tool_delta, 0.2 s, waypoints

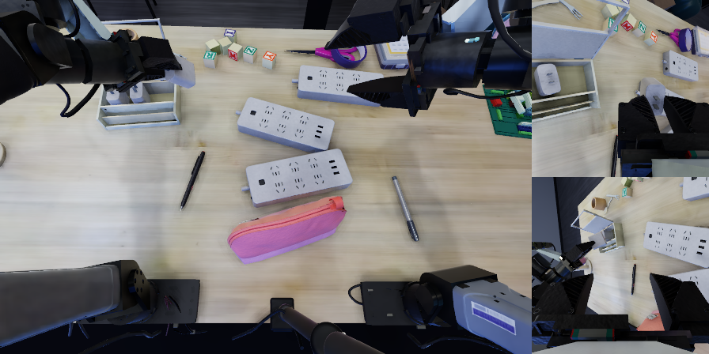R 124 271 296, -68 53 51, 58 81 -7, 88. L -167 358 379, 51 60 62, 80 -59 -7, 28. Camera 522, 2 91 40, 100 -3 0

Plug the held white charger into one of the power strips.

R491469512505479522499 L512558481465514500485
